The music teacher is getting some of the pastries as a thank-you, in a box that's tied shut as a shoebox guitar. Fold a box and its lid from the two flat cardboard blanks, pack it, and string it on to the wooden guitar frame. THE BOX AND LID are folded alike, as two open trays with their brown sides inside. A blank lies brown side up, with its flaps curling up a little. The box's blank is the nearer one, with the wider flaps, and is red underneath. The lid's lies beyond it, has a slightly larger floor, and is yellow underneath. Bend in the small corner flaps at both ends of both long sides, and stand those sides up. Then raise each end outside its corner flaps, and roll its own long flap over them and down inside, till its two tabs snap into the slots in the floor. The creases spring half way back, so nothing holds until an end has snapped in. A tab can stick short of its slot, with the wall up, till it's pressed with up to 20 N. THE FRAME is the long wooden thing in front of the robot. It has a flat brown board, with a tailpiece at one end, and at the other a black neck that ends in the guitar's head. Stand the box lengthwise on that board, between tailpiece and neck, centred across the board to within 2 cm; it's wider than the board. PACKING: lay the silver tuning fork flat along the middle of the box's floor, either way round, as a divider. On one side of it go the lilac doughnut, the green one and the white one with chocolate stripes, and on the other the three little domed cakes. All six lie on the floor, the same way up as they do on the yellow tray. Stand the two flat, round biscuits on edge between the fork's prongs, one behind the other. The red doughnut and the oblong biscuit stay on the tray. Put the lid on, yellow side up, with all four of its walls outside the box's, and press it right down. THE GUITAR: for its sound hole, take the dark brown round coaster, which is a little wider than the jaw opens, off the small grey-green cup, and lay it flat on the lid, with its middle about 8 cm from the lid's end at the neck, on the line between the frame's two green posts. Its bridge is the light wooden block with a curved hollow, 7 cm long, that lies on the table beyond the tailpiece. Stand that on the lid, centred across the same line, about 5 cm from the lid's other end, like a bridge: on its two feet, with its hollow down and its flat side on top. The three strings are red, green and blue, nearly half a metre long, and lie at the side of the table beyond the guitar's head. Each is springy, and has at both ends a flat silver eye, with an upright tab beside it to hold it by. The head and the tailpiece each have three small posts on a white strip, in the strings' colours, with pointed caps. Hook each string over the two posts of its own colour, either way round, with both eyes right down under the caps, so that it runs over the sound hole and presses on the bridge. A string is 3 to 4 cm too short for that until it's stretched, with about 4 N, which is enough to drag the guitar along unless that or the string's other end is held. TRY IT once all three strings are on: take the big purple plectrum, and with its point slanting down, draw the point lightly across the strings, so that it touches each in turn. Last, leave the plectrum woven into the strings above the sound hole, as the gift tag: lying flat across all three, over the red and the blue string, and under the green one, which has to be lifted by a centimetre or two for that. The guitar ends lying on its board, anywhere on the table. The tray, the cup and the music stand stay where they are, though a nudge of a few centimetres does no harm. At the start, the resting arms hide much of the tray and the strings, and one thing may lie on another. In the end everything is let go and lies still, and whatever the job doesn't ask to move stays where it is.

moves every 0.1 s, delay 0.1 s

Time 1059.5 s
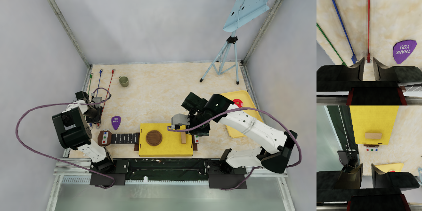C560 R539691320480598499499501600027 L397738355503597524600499495027

L499498504
L499498504
L499498504
L499497506502504501500
L499495508503505501500
L499496507503504501500
L499496507503504501500
L499497505502502501500
L499498503501500500500
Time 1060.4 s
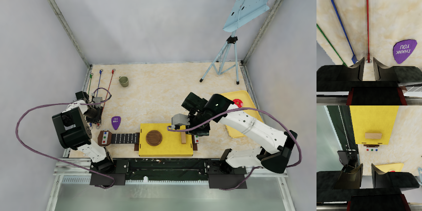C560 R539691320480598499499501600027 L397738356503597525600499493027

L500498503
L500498503
L499498503
L499498503
L500498503
L500498503
L499498503
L499498503
L500498503
L499498503
L499498503
L499498503
L500498503
L499497504
L499496505502501501500
L499496505
L499496505
L499497504
L500498503501500500500
L500498503
L500498502
L500498502
L499498502
L500498502
L500498502
L500498502
L500498502
L500498502
L500498502
L500498502
L499498502
L499498502
L499498502501500501486
L499498502501500501486
L499498502501500501491
L499498502
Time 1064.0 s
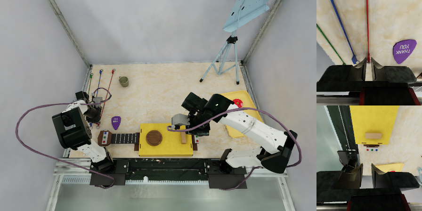C560 R539691320480598499499501600027 L397738356503597525600499493014

L499498502
L499498502
L499498502500500501487
L499498501500500500487
L499498501500500500493
L499498501500500500495
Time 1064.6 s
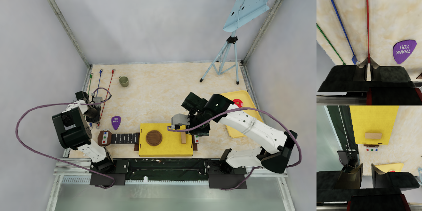C560 R539691320480598499499501600027 L397738356503597525600499493006

L499498501500500500495
L500498501500500500495
L499499501
hold
L499498501
L500498501
L499498501
L499498501
hold
L500498501
L500499501
L500499501
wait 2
L502475500
L504451500
L507429498
L511420494
L517437481497505499495
